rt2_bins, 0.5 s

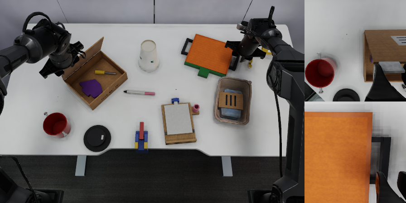R 537 -331 57, 16 -4 -99, -35 -94 -2, 22. L 400 287 209, 21 23 -95, 74 -68 0, 28. Camera 10 -2 857, 39 2 -92, 1 -100 -1

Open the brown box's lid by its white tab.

0 128 128 128 128 128 128 198 152 151 133 139 117 126 191
